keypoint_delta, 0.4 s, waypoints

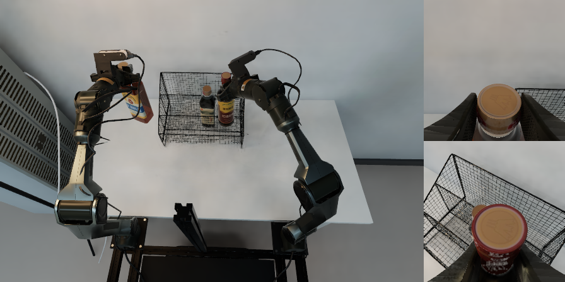R 36 613 547, -43 62 65, 83 -1 56, 28. L -295 561 580, 5 40 91, 100 -2 -5, 35. Camera 982, -2 87 48, 100 2 0

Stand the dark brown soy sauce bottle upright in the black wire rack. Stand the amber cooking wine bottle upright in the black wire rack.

R525463517500469526476469510 L523465477477471513509470510
